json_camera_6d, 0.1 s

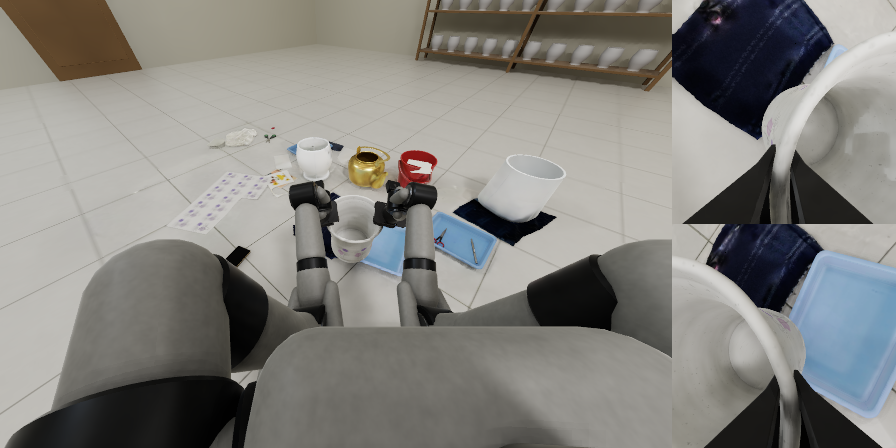R 146 -11 732, -23 20 95, 96 19 19, 9. L -24 -12 733, 24 20 95, 96 -20 -20, 9. Base. Camera 742, 0 -69 -72
{"right": {"position": [0.146, -0.011, 0.732], "rotation": [0.144, -0.961, 0.238, 0.964, 0.191, 0.188], "gripper": 0.009}, "left": {"position": [-0.024, -0.012, 0.733], "rotation": [-0.151, -0.959, 0.241, 0.960, -0.201, -0.196], "gripper": 0.009}, "base": [0.000, 0.000, 0.000]}

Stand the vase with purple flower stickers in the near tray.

{"right": {"position": [0.147, -0.011, 0.733], "rotation": [0.143, -0.961, 0.238, 0.963, 0.190, 0.189], "gripper": 0.000}, "left": {"position": [-0.024, -0.012, 0.733], "rotation": [-0.151, -0.959, 0.239, 0.960, -0.200, -0.198], "gripper": 0.000}, "base": [0.007, -0.007, -0.010]}
